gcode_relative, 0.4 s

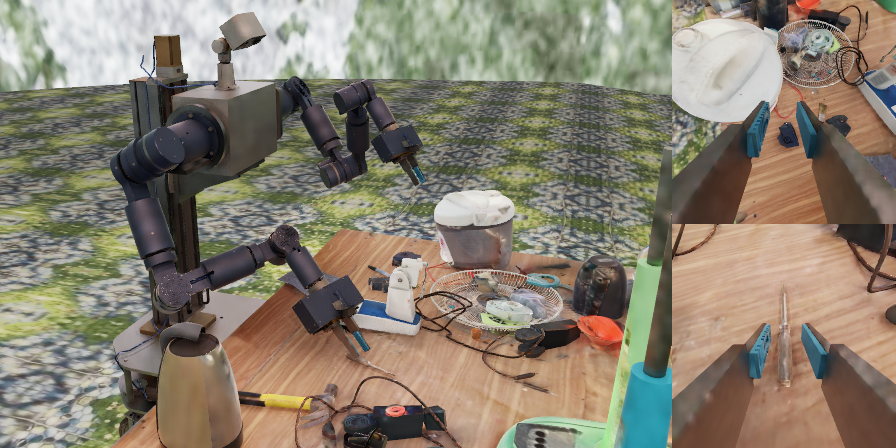R 524 -410 38, 68 -23 -70, -35 -94 -3, 30. L 506 185 266, 59 -20 -78, -33 -94 0, 26. Camera 950 -1740 846, -32 88 -34, 94 34 0

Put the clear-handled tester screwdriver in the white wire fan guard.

T1 G91 G1 X-0.1 Y0.3 Z-2.1 A0.0 B0.0 C0.0 S29.3
T2 G91 G1 X0.0 Y0.0 Z0.0 A0.0 B0.0 C0.0 S24.3
